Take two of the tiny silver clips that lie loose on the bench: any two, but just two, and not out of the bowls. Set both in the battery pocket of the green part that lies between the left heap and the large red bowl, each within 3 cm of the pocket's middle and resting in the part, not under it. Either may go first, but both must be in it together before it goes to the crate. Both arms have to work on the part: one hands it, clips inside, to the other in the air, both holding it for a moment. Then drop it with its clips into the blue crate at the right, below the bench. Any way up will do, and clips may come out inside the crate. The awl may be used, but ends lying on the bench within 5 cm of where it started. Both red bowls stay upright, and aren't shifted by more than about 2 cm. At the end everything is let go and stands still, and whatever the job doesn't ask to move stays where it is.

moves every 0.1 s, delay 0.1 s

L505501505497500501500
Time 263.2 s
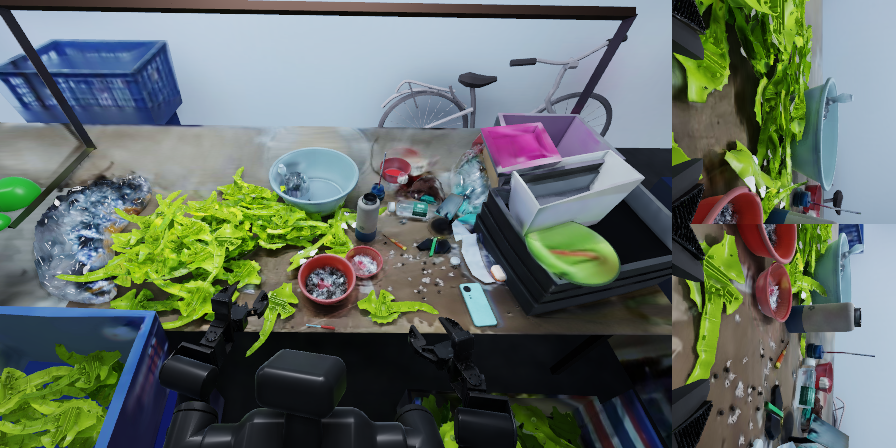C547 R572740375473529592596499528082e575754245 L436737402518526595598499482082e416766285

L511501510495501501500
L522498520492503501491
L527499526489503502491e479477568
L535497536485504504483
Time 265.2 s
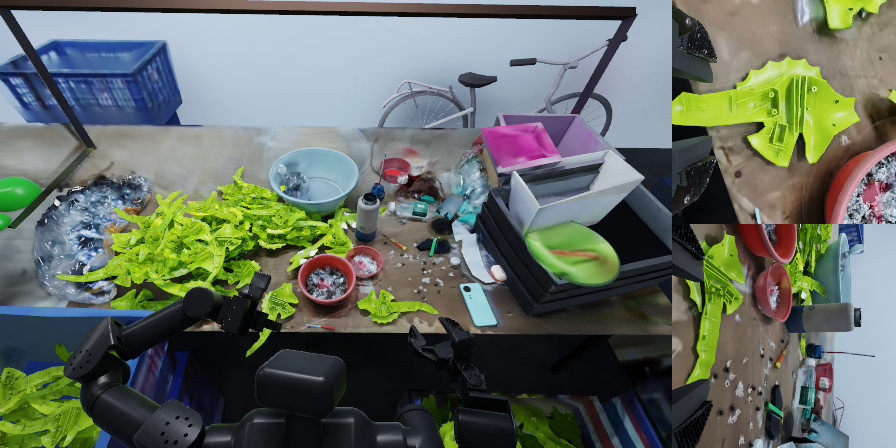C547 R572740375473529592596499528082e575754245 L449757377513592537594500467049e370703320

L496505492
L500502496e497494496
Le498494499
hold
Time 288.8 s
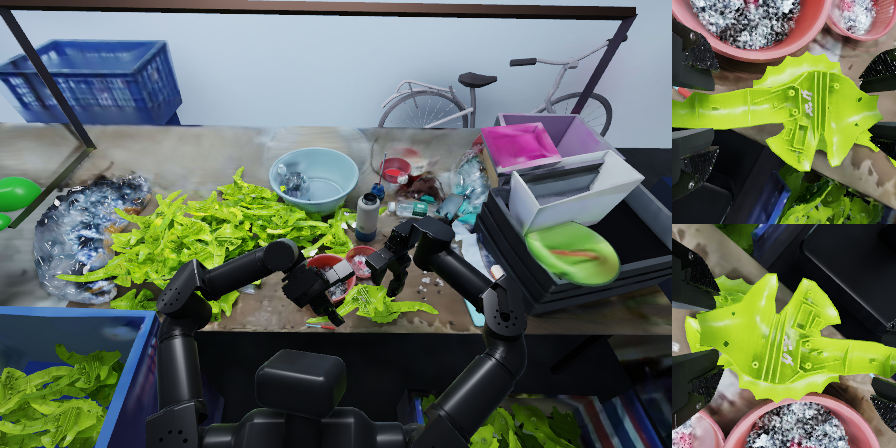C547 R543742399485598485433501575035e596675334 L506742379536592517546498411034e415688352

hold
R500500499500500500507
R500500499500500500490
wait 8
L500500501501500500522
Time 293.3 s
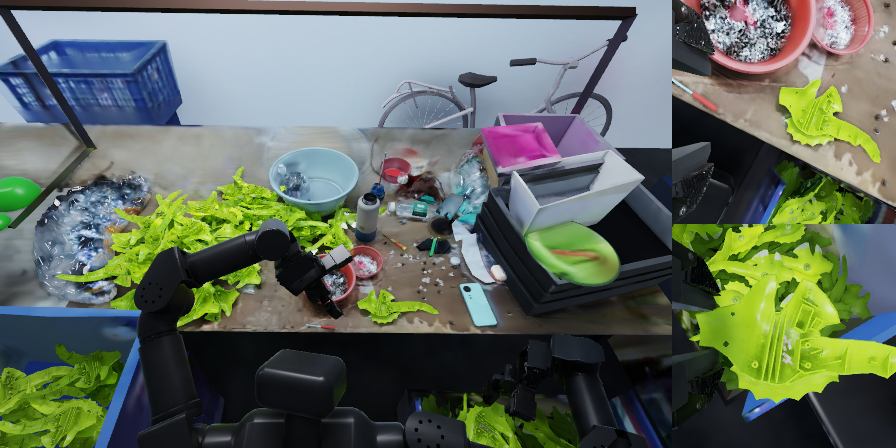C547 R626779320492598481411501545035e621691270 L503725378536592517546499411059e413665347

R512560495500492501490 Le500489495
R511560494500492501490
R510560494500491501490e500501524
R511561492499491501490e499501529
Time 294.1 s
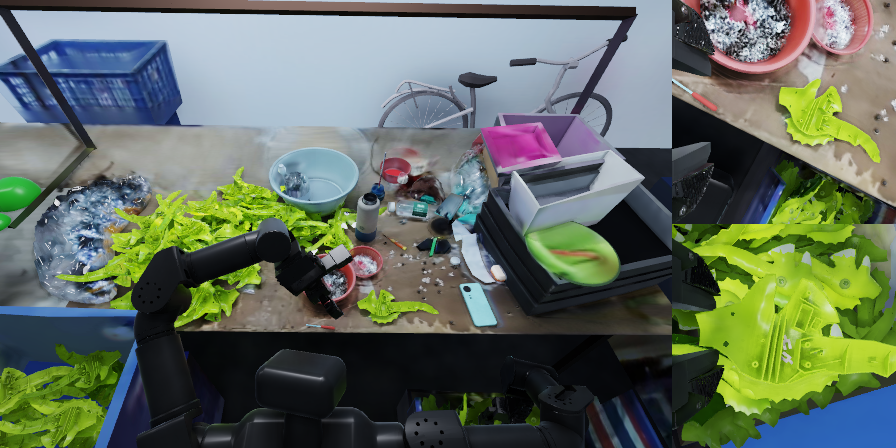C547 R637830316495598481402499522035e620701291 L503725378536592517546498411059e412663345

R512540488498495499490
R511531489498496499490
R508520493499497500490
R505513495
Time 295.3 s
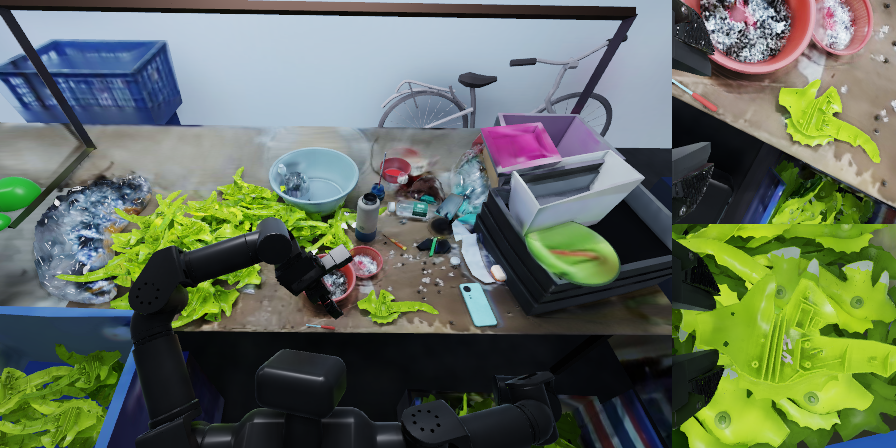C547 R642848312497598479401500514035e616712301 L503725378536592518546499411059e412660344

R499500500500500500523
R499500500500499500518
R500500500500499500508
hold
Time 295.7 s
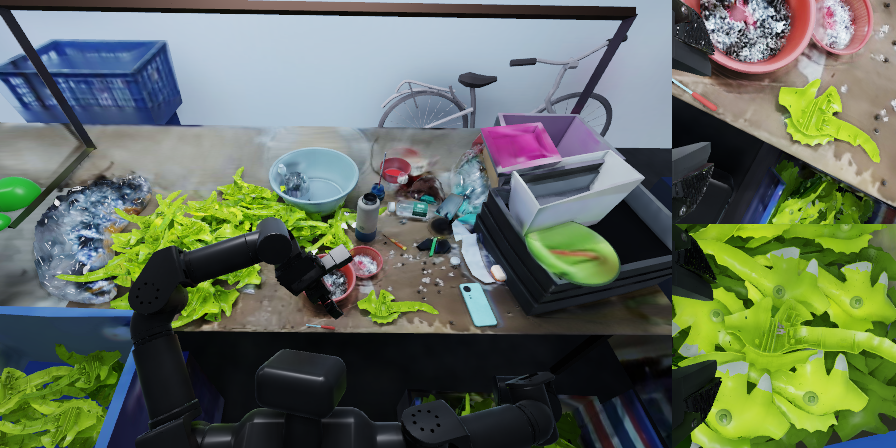C547 R642848312497598479401500513055e616711301 L503725378536592517546499411059e412660344

hold
hold
hold
R500490501
R500480500
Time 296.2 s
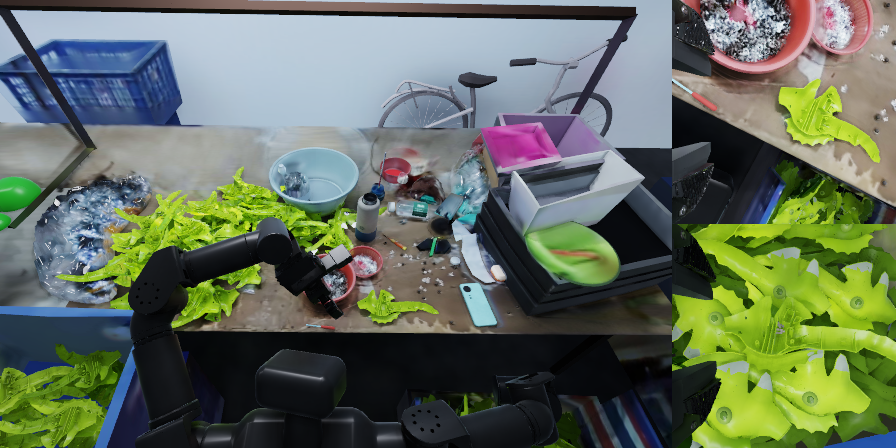C547 R642847312498598479401500513056e617710300 L503725378536592517546499411059e412660344

R499466502
R496456504
R496455506
R495457507
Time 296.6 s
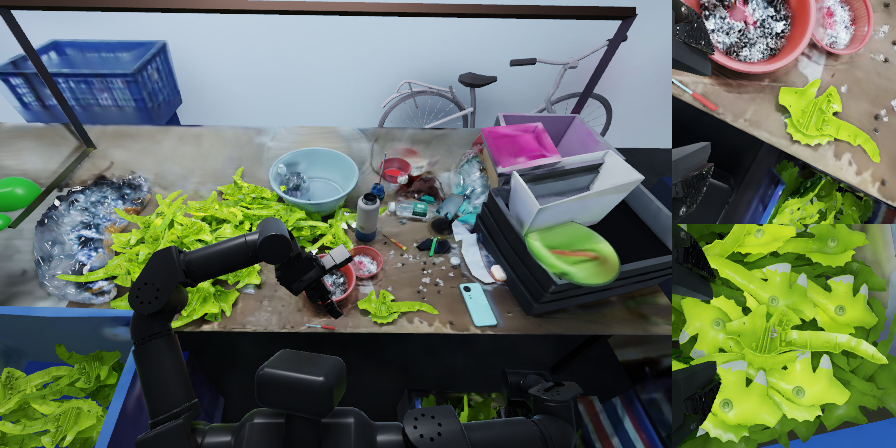C547 R643832310498597477401501513056e620702292 L503725378536592517546499411059e412660344

R496468506
R497478506
R498489504
R499497502
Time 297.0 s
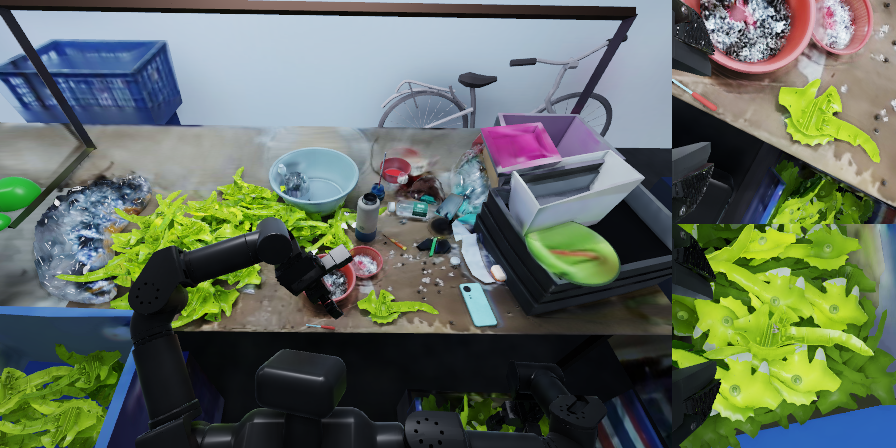C547 R642821312497598478401500513056e622697284 L503725378536592517546499411059e412660344

hold
hold
hold
hold
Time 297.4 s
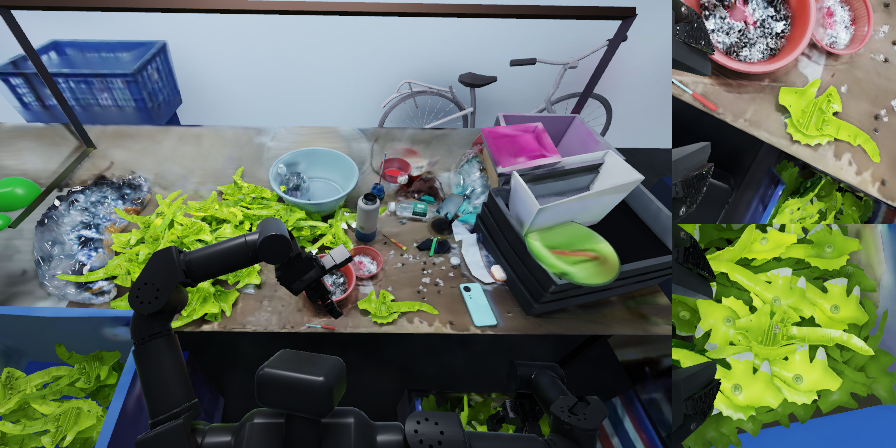C547 R642820312497598479401500513056e622697283 L503725378536592517546499411059e412660344

hold
hold
hold
hold
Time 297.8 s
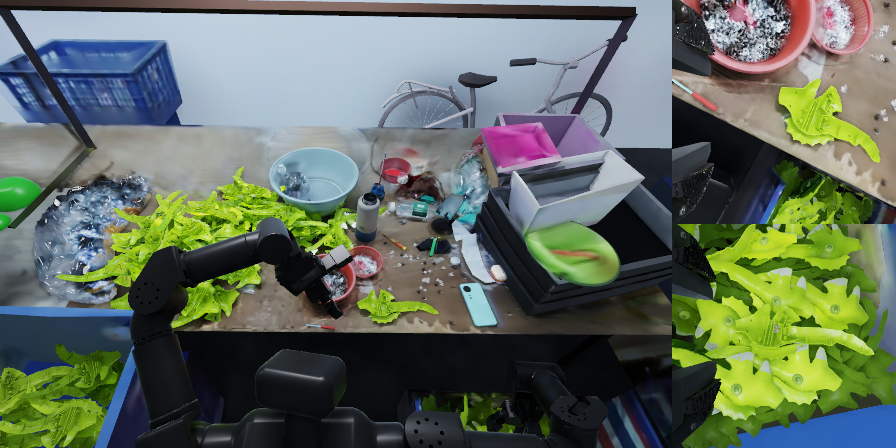C547 R642820312498598479401500513056e622697283 L503725378536592517546499411059e412660344

hold
hold
hold
hold
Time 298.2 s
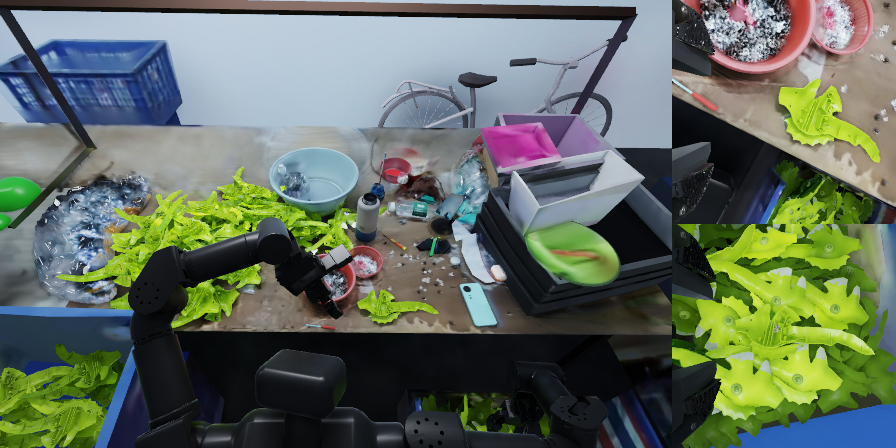C547 R642820312497598479401500513056e622697283 L503725378536592517546499411059e412660344

done
